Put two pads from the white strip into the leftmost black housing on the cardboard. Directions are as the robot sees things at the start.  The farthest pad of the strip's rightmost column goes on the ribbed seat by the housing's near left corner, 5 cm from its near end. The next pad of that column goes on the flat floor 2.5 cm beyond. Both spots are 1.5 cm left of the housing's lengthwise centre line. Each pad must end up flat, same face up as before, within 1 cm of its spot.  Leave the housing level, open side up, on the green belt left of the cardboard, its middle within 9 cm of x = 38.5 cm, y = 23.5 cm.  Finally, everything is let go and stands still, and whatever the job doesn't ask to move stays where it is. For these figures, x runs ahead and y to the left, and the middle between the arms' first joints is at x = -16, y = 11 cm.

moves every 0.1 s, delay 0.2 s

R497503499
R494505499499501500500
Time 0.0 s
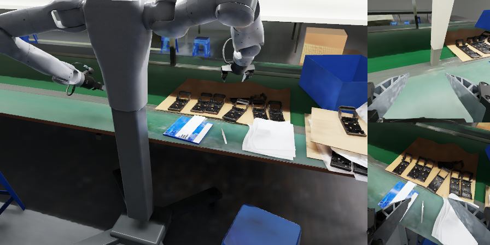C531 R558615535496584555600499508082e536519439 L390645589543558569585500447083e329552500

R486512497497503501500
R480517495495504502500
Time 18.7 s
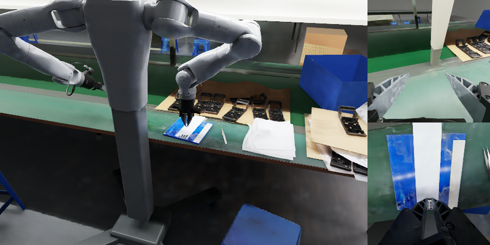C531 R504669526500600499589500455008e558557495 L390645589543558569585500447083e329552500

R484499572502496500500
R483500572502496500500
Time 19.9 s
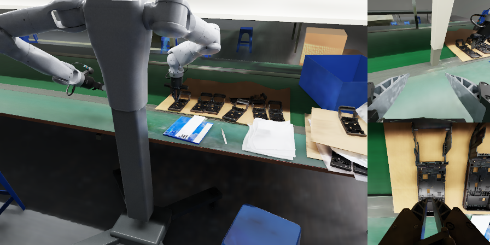C531 R491671600500600499594500466008e528568542 L390645589543558569585500447083e329552500

R499503501
hold
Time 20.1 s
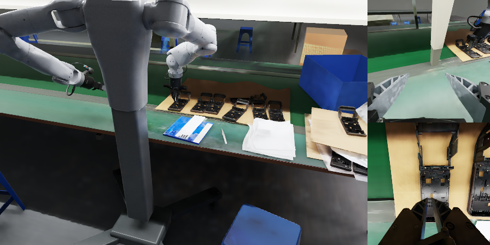C531 R489673603500600500594500466008e524570544 L390645589543558569585500447083e329552500

hold
hold
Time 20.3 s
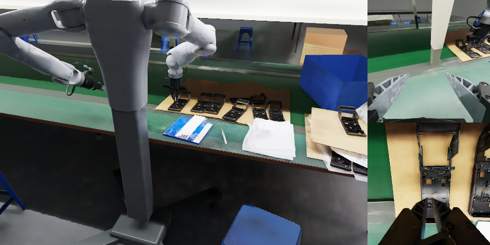C531 R489673603500600500594500466008e524570544 L390645589543558569585500447083e329552500

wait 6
R500504499
R499507499500499500500
R499509499
R499510499
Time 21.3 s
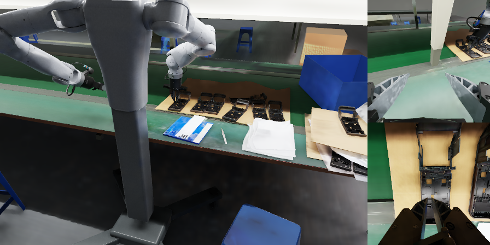C531 R489674603500600500594500466008e523570544 L390645589543558569585500447083e329552500

R500508499
R500506499
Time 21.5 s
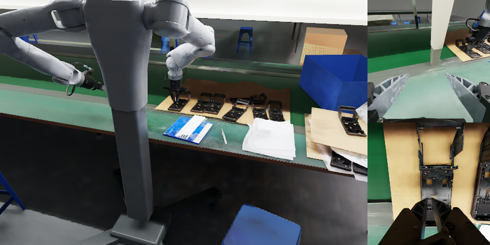C531 R489676603500600500594500466008e522571544 L390645589543558569585500447083e329552500

R500503500
hold
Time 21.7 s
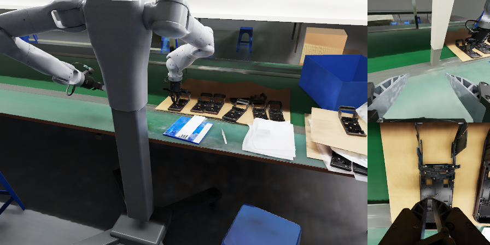C531 R489678603500600500594500466008e521572544 L390645589543558569585500447083e329552500

hold
hold
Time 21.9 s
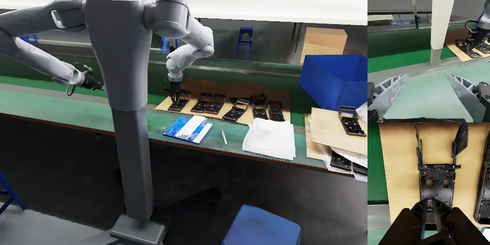C531 R489678603500600500594500466008e521572544 L390645589543558569585500447083e329552500

R500500500501500499514
R500500500501500499509
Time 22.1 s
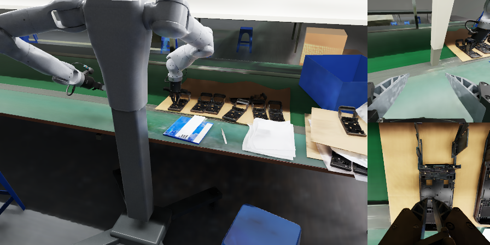C531 R489678603500600500594500466008e521572544 L390645589543558569585500447083e329552500

hold
R502500499
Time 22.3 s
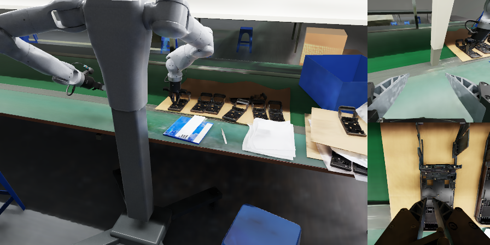C531 R488678603500600500594500466015e521572544 L390645589543558569585500447083e329552500

hold
hold
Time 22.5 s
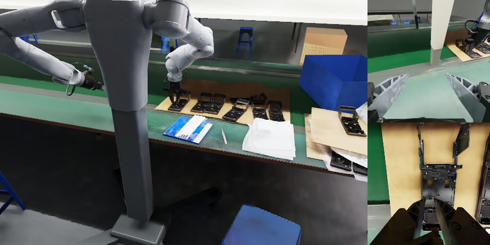C531 R488678603500600501594500467017e521572544 L390645589543558569585500447083e329552500

hold
R501498500
R501496500
R500493501502500500500
R498489503510500498500
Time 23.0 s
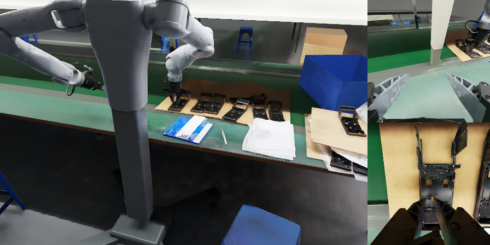C531 R489678603501600500594499467017e522572544 L390645589543558569585500447083e329552500

R498487503517499495500
R499486496525499492500
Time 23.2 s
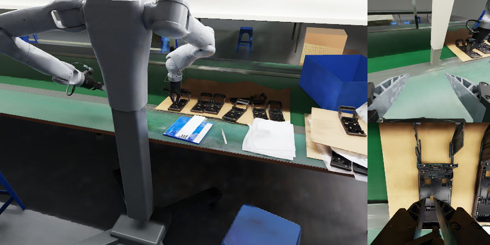C531 R489677602501600501594499466017e523572544 L390645589543558569585500447083e329552500

R501486492532499490500
R499491485529499491500
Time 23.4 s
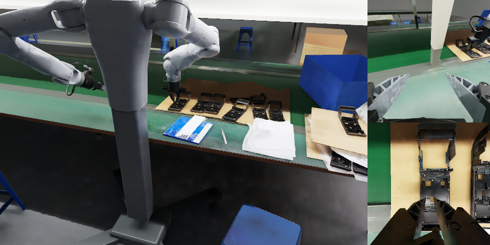C531 R490675604506599513594499466017e527571541 L390645589543558569585500447083e329552500

R499497482524499492500
R499500486518499494500
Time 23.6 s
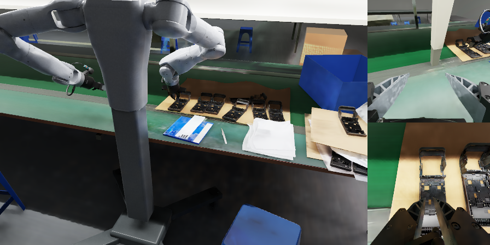C531 R491671604517589542594499466017e533572536 L390645589543558569585500447083e329552500

R498503487511499497500
R498501494507500499500
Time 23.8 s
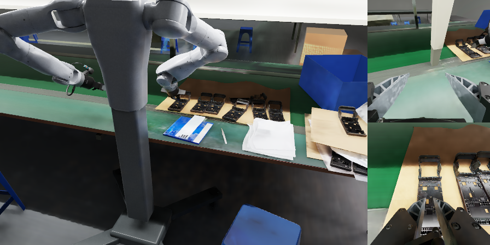C531 R492670602521581554594498466017e534573533 L390645589543558569585500447083e329552500

R498500496504500499500
R497499499
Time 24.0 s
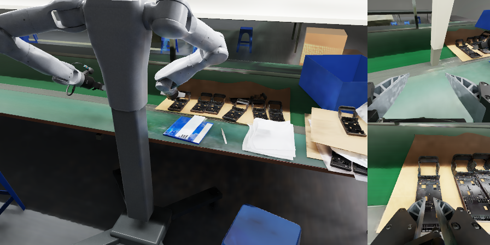C531 R492670599523576561594498466017e534575532 L390645589543558569585500447083e329552500

R496499500
R496498502
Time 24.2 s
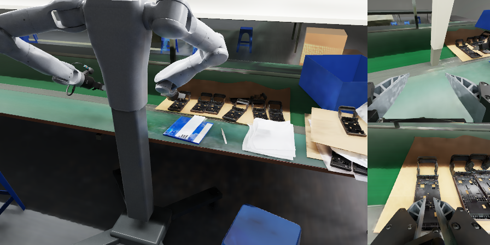C531 R493671598525573563594498466017e534576531 L390645589543558569585500447083e329552500

R496498502
R496498502
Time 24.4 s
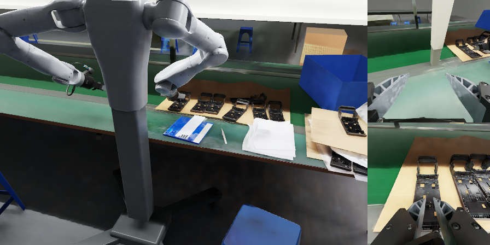C531 R493671598525573563594498466017e534576531 L390645589543558569585500447083e329552500

R496498502
R497498502
R498499502
R499499501
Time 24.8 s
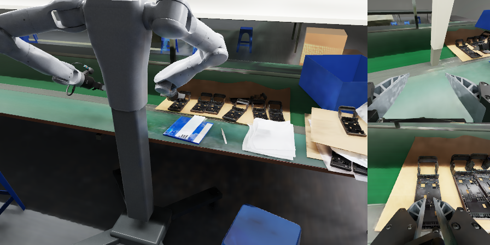C531 R492671598524573563594498466017e534576531 L390645589543558569585500447083e329552500

hold
hold
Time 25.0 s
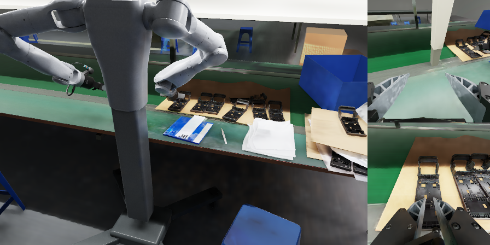C531 R492671598524573564594498466017e534576531 L390645589543558569585500447083e329552500

hold
R500501501500500501540
R500503502500500501540
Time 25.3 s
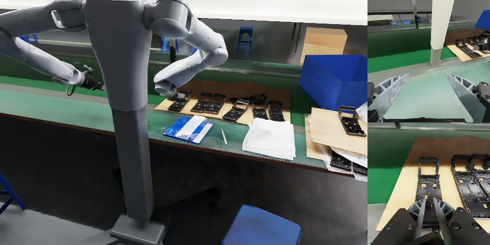C531 R492671598524573564594498466017e533576531 L390645589543558569585500447083e329552500

R502505502500500500540
R502507502499500500534
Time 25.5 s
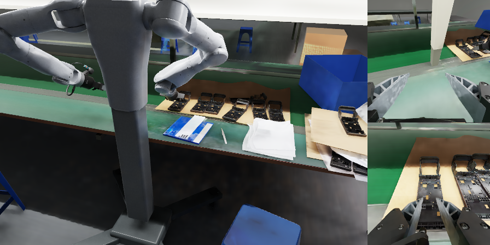C531 R491670598523573564594499467030e533576531 L390645589543558569585500447083e329552500

R500507502499500501522
R500506502500500501509
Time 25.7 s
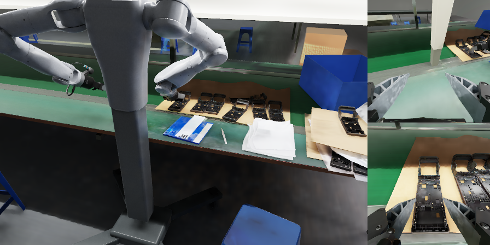C531 R492671599523573564594499466067e533577531 L390645589543558569585500447083e329552500

R500506501
R500507501
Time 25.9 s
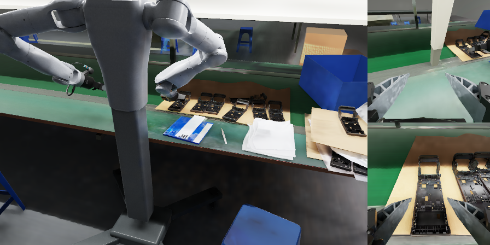C531 R492673600523574564594500466082e533577531 L390645589543558569585500447083e329552500

R500507501
R500507500
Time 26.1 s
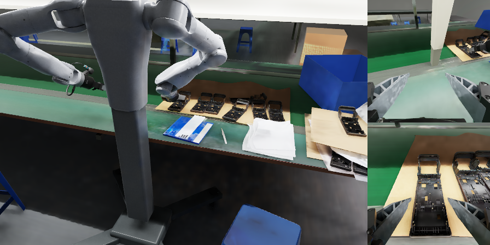C531 R492673600523574564594500466082e533578531 L390645589543558569585500447083e329552500

R500507500
R499507500
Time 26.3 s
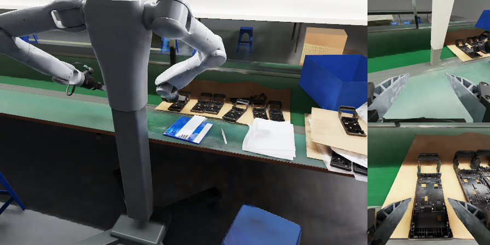C531 R492675600523574564594500467082e532578531 L390645589543558569585500447083e329552500

R499506500
R499505500
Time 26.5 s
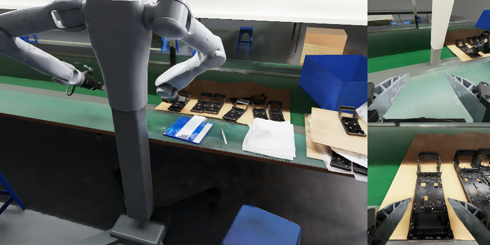C531 R492676600523574564594500467082e531579531 L390645589543558569585500447083e329552500

R499503500
hold
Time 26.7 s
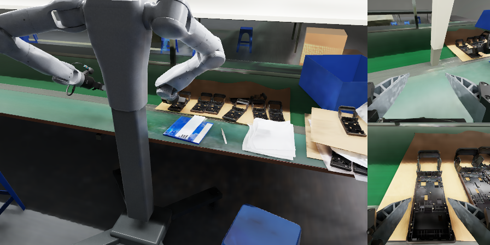C531 R492677600523574564594500467082e531579531 L390645589543558569585500447083e329552500

hold
hold
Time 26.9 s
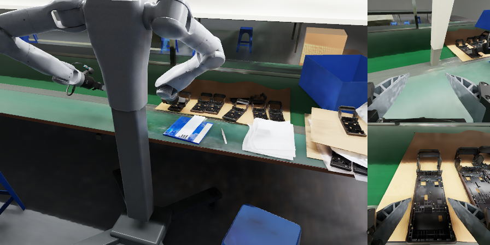C531 R492677600523574564594500467082e531580531 L390645589543558569585500447083e329552500

hold
R500501500500500501495
R500501500500500501495
R502500499500500500490
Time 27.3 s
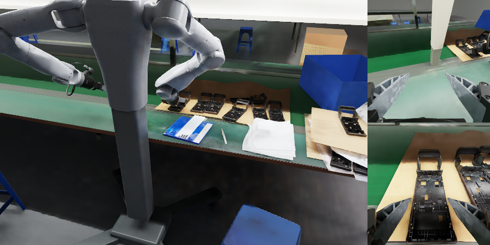C531 R492678600522574564594500467082e531580531 L390645589543558569585500447083e329552500

R501500499500500500490
R501500500500500500490
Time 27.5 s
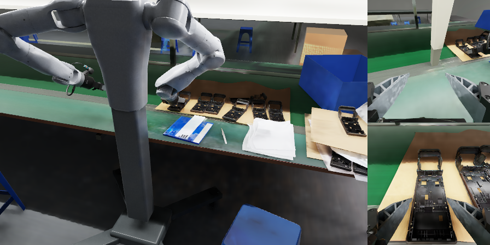C531 R492678600522574564594501467077e531580531 L390645589543558569585500447083e329552500

R500500500500500500495
R500500500500500500495
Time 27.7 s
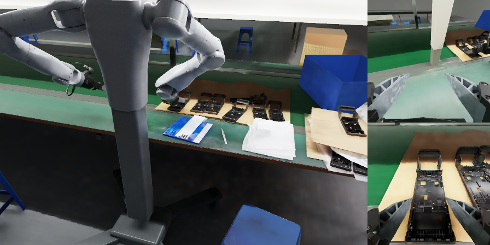C531 R492678600522574564594501467075e531580531 L390645589543558569585500447083e329552500

R500498500500500500495
R500496500500500500505
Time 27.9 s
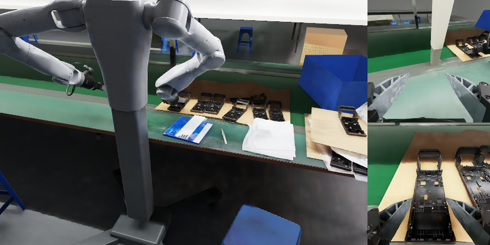C531 R492678600522574564594501467075e531580531 L390645589543558569585500447083e329552500

R500491500
R500487501
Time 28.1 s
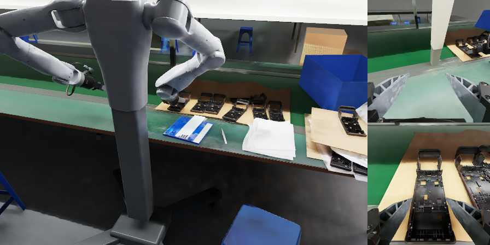C531 R492678600522574564594501466075e531580530 L390645589543558569585500447083e329552500

R500488502
R500491502
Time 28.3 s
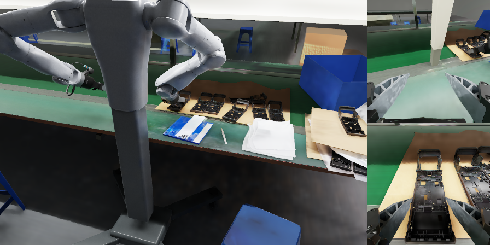C531 R492677599522574563594501466075e532579530 L390645589543558569585500447083e329552500

R500495501
R500497501
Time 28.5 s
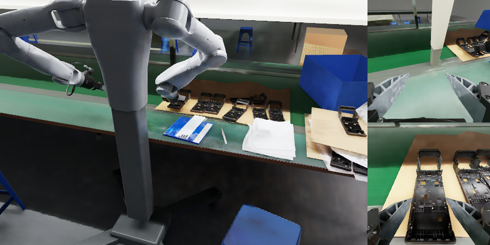C531 R492674600522574564594501466075e533578530 L390645589543558569585500447083e329552500

R500498501
R500499502
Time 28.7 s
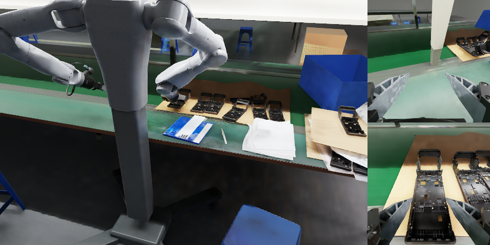C531 R492673600522574564594501466075e533578530 L390645589543558569585500447083e329552500

R499499502
hold
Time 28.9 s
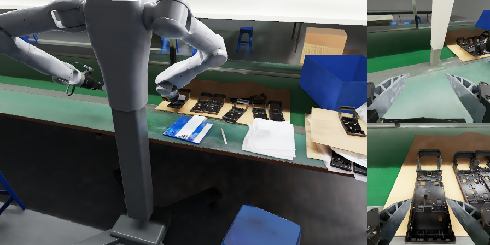C531 R492673600522574564594501466075e533577530 L390645589543558569585500447083e329552500

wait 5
R498498502
R496496504
R489496510
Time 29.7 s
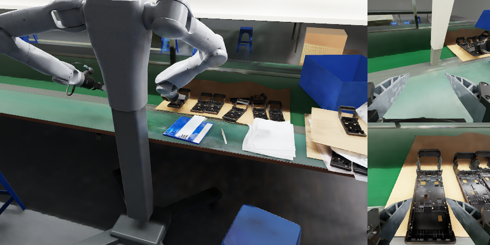C531 R492673600522574564594501467075e533577531 L390645589543558569585500447083e329552500

R482497514
R473498522501496500500
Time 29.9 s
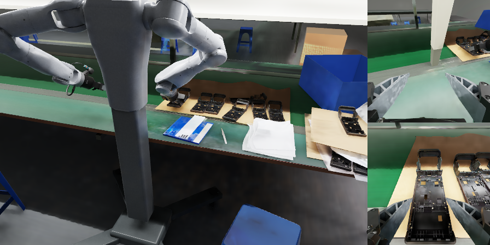C531 R491672601522574564594500466075e532577531 L390645589543558569585500447083e329552500

R467499527501494500500
R462499531502492500500
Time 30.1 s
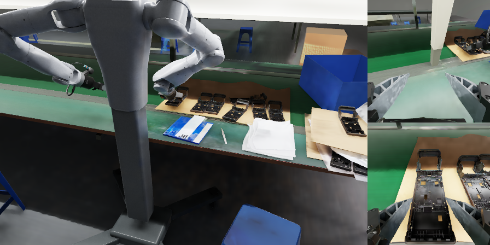C531 R489672604522574564594500466075e530578533 L390645589543558569585500447083e329552500

R458499534503490500500
R458500534503490500500
